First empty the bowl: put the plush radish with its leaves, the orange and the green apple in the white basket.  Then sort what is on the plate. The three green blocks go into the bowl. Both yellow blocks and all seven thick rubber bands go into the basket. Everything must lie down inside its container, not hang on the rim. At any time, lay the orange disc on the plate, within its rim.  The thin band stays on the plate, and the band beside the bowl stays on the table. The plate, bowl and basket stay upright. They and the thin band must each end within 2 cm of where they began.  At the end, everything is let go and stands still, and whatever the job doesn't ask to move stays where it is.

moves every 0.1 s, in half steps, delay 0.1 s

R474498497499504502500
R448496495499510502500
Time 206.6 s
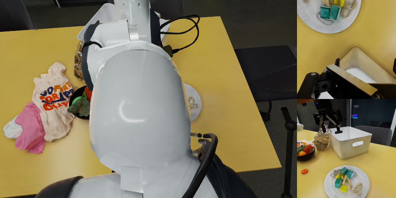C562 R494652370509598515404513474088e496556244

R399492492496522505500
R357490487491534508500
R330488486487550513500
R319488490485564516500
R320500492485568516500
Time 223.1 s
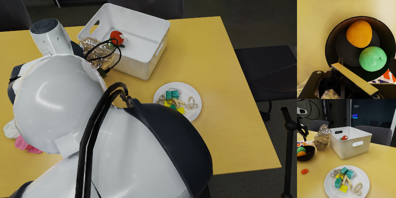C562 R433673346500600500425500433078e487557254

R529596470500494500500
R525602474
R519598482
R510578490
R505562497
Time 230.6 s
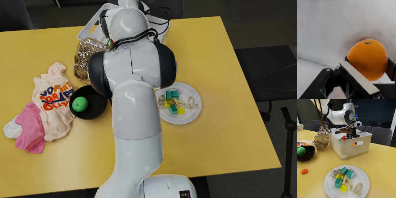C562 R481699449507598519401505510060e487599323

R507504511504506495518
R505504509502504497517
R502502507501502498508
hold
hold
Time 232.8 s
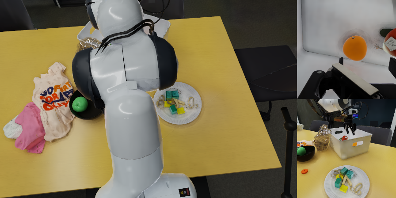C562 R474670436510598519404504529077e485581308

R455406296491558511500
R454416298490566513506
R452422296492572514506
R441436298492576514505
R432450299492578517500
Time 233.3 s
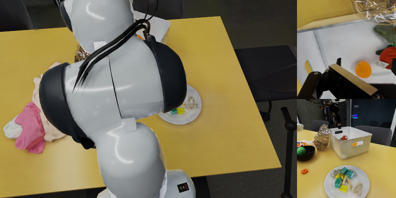C562 R464654406510599511424501565083e485565285

R417472302492576517500
R403490306492576517500
R393512313492570517500
R388526319493564515500
R386542328493556515500
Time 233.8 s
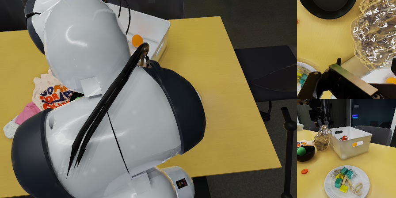C562 R446651377507600504461499592083e488558267

R387552337494550513500
R399574357497544513500
R410594372498538512500
R439594406500528510500
R462586435499518507500
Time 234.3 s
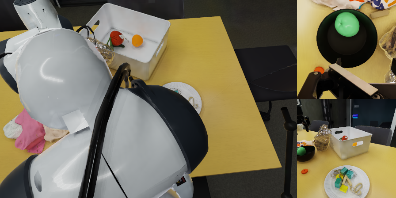C562 R427665353503600500486500599083e488557259

R484554462499510507500
R491528480499506507500
R492510488499504507500
R490502490499504507500
R490502490498504506500
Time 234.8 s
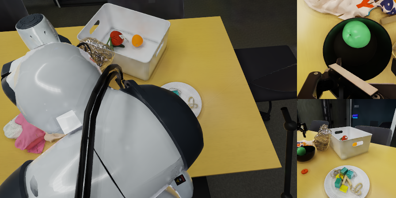C562 R426671350503600501489500599083e487557259

R490502490498504506500
R493502489
R496500492
R499500494
R501498496
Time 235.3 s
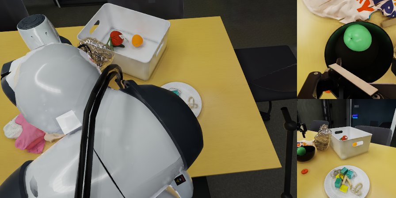C562 R425672348500600500491501600083e487557259

R504496498
R503496500
R504496501
R503498500
hold
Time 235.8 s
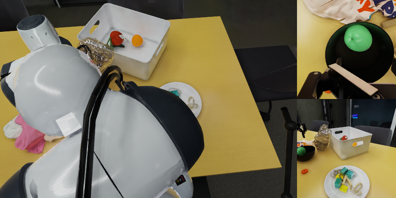C562 R425671348500600500491500600083e487557258

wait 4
R493522499500494500500
R487542497500490500500
R479576494500482500500
R472602493498476499500
R474610497498480499500
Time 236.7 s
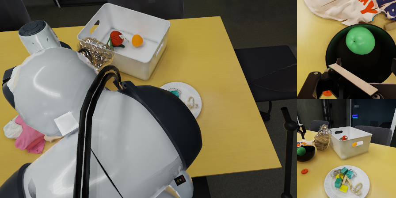C562 R423678346499600501486499599083e486557260

R480606502498486499500
R487588507498492499500
R493570509500494497500
R494554511500494497500
R497544510501494496500
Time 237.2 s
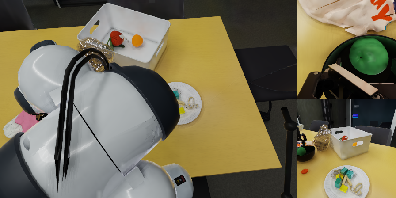C562 R421693345498600499483501599083e481559269

R497536510502494497500
R498534509502494497500
R498526509502494497500
R499520507501494496500
R500514510501494496500
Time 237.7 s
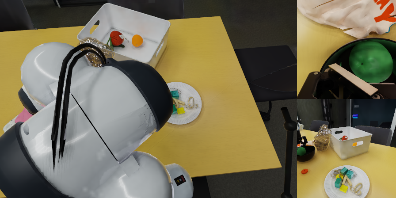C562 R421696346498600499482501598083e480560271

R500512510501494496500
R500510510501494496460
R500510510501494496460
R498510509502496497460
R495508509501498498460
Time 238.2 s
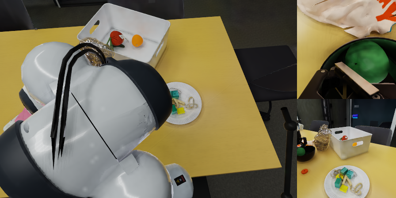C562 R421697346499600500480500598068e480560272

R498494506501500498460
R499482504500502500460
R503466502498502499460
R504450501
R510424497
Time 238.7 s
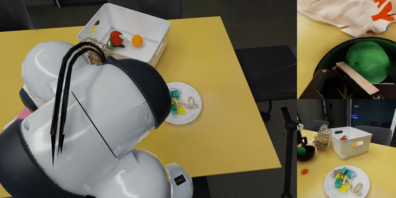C562 R421696348500600500480500598068e480560272

R515400494
R516398490
R516404487
R512432482
R508458481
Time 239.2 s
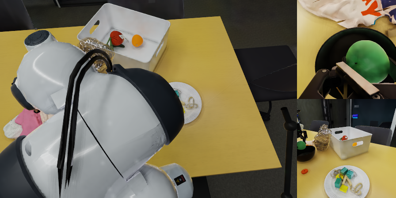C562 R423682350501600502480499598068e483558266

R503476480
R503486480495500503490
R501488480495500503490
R501488480495500503490
R502488484
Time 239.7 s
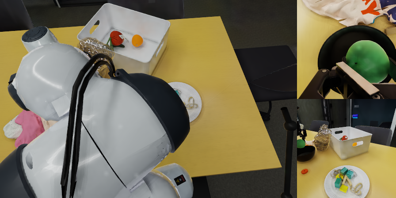C562 R423681349501600501480500598068e484558263

R503488487
R505492491
R503498492
R502502497
R501504498
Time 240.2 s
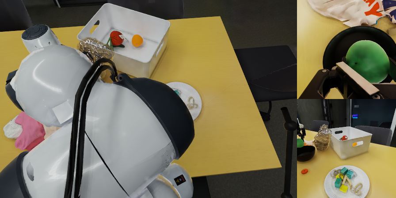C562 R423679347500600500480500598068e485557262

hold
R498502503
R498502503
R498502503
R498502503
R498502503
R498502503
R498502503
R518486516
R536472529501502498490
R572442554502504497490
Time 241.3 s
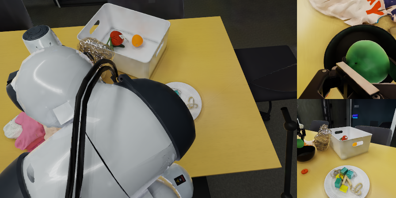C562 R425679348500600500480500598068e486557261

R604416572502504494490
R629398585503504492490
R643390593503504490490
R647394598504506485490
R644400601504506482490
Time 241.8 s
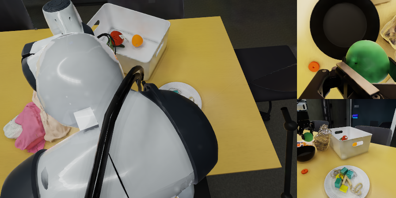C562 R445663363500600502484498599068e490557259

R639418615504508482490
R636432625504508482490
R628464645502510481490
R622490658501510480490
R612528668499510479490
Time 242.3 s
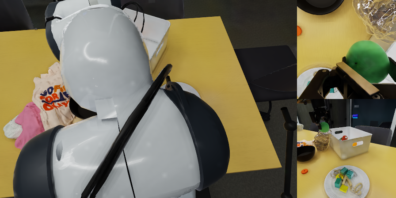C562 R469649384507600507490493599068e491558266

R607556671499508479490
R598588667498508480490
R592608664499508482490
R587626658502506484490
R582636651501504486490
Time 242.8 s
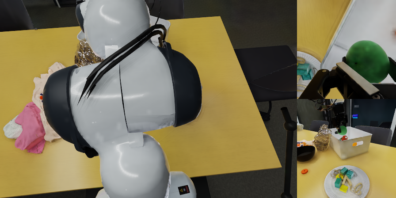C562 R486663409515599507495493600067e489566289

R576648636503504487490
R570654627502502488490
R556642600500502490490
R542628576501500493490
R526600554501500493490
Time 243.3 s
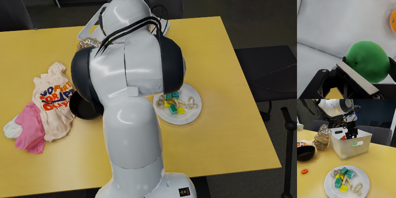C562 R496687426519598507497493600067e488580308

R517578536
R513546526
R511522519
R512508514
R513504513
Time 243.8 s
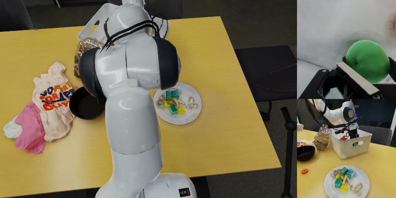C562 R497698430519598507497493600067e487587315

R513506510500500497516
R512508507500500497516
R512508507500500497516
R508508506500500497510
R502506504
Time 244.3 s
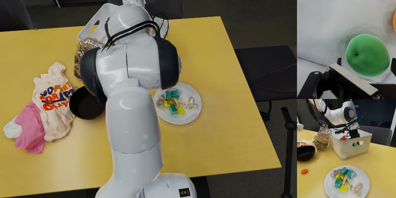C562 R499698431521597508496493600083e488588316

R497504500
R496502499
R497498498
hold
hold
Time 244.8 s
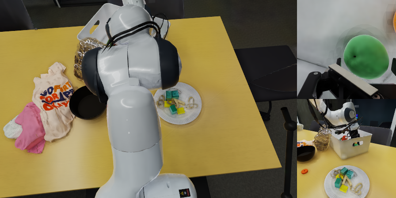C562 R498699432521597508496493600083e488589316

hold
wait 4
R498474496
R497448495
R487400484497494500500
R475360473497488500500
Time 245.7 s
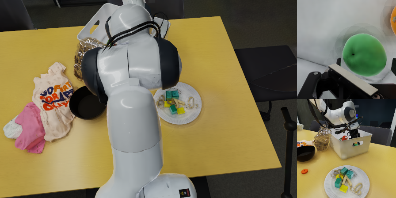C562 R498695432521597508497492600083e488586314

R463336450495470503500
R457328428492452504500
R473348399489436504500
R490372374487426507500
R515412362487420507460
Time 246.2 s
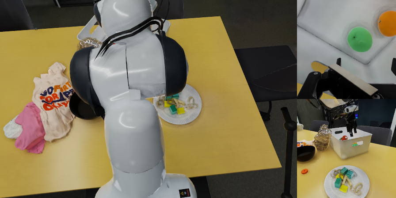C562 R493668426519598510476495597083e489575303

R533442355485418509460
R542470357484418510460
R545486362484418513470
R545498370486418514479
R547504374489418514489
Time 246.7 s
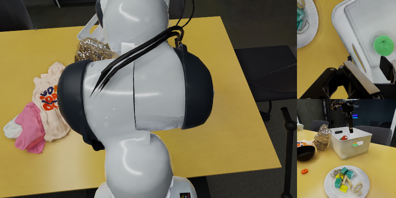C562 R501657405513599507434504575046e493563284

R549514373490416515500
R552522373493416515500
R556546368493420515500
R560566364495422516500
R550596379496432515500
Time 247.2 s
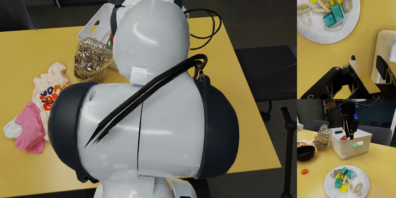C562 R513660383507600500406506533039e496558270

R540616394499440514500
R520610429503458512500
R505594455505474509500
R495558481507486508500
R494530498507492508500
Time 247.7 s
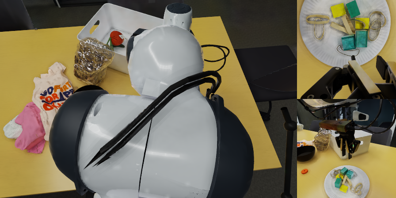C562 R521679366503600497400503505039e498557265

R495512506507496508500
R497504510507498508500
R497502510508498506500
R498502509508498506500
R498504506506498505500
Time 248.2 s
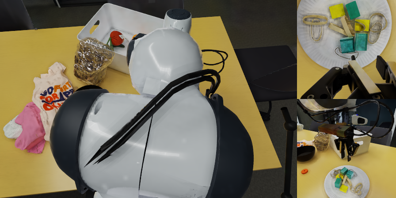C562 R521681366502600498400502503039e498557265

hold
hold
R496500499
R494498501
R497498500
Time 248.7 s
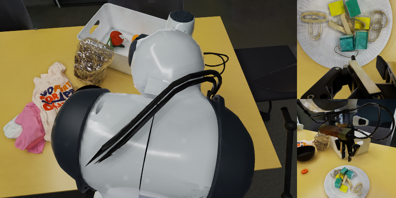C562 R521682367500600500400500502039e498557265

hold
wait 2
R501512483
R500528464
R500550462
R500566464
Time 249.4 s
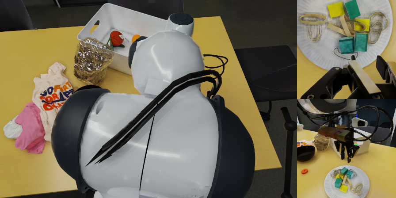C562 R520685364500600500400500503039e498557266

R501562476
R502558488
R502550497
R502544504
R502538504
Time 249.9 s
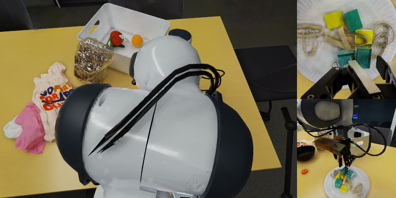C562 R520694360500600501400500503039e498558268

R501534506
R502524504
R502516504
R500510503
R500508503
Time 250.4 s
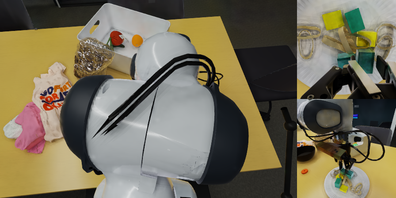C562 R520697361500600500400500503039e498559271

R500506503
R500506503
R500506503
R501504506
R501502506497498500460
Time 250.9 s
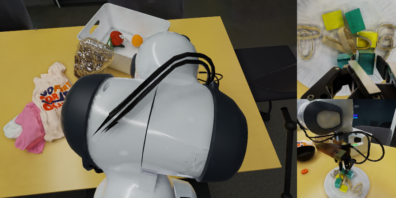C562 R520698360500600500400500502039e498559272

R501500506500498500460
R499498504500498500463
R499498502500500500473
R500482500499500502474
R500466500499500502474
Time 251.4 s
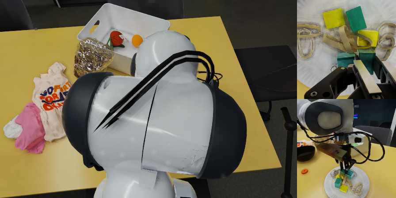C562 R521698361500600500400500502026e498559272

R498440499
R498418493
R497406490
R498400486
R501424483
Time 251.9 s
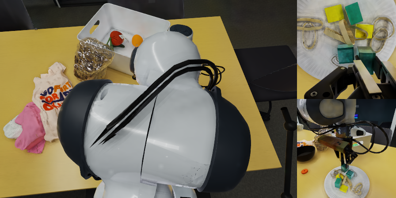C562 R520690363499600500400499501026e498558268

R503450480
R506474479
R509488479497502495490
R509494479497502495490
R509494479497502495490
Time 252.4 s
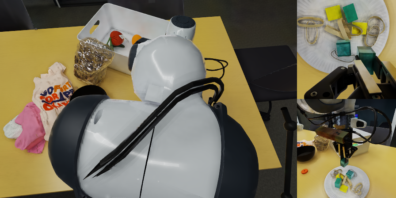C562 R519683363498600501400498501026e498557262

R509492482
R507492485
R504494488
R503496492
hold
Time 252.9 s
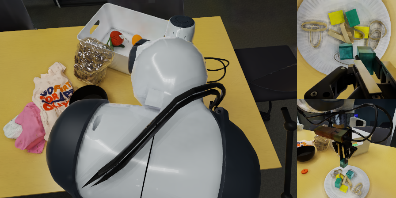C562 R521682361500600500400500502026e498557261

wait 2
R498502503
R499502504
R499502504
R499502504
R499502504
R500502503
R500502503
R502502504
R476498499500504500490
R451494494500508500490
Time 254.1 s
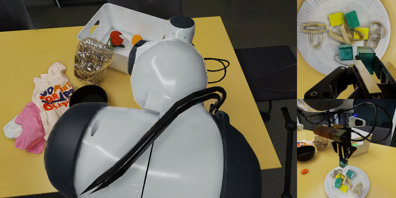C562 R520682361500600500400500502026e497557260

R402484486500516500490
R362476475500524500490
R332466464502536501490
R317460457502544501490
R314458452503554502490
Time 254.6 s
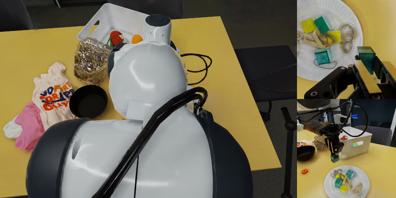C562 R498679359502600499402502519026e494556256

R315460450502562504490
R316466452501566506490
R319470451501568506490
R320482454499564507490
R317488457499558507490
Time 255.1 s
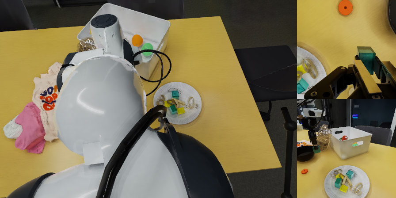C562 R464674352503600501417502555026e490556248

R317510460498550506490
R318528463498542506490
R334562471497530508490
R348590479495518509490
R389598492494510508490
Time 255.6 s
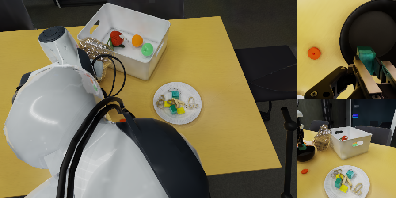C562 R435679344503600502432500573026e485557252

R424594499494506508490
R455582508496502505490
R469570511
R477544510
R479524507
